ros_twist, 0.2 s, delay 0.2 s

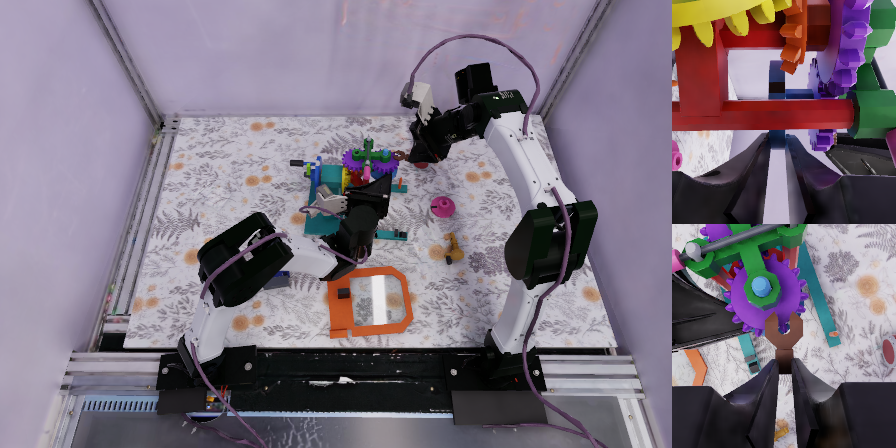R 415 -136 240, 27 70 -66, 92 -39 -5, 12. L 390 -80 180, 99 -15 -3, 3 0 100, 10. Camera -194 15 965, 51 2 -86, 1 -100 -1

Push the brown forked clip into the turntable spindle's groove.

right_twist: {linear: {x: -0.002, y: 0.001, z: 0.002}, angular: {x: -0.02, y: -0.02, z: 0.02}}
right_gripper: {position: 0.000}
left_twist: {linear: {x: 0.000, y: 0.000, z: 0.000}, angular: {x: 0.00, y: 0.00, z: 0.00}}
left_gripper: {position: 0.000}
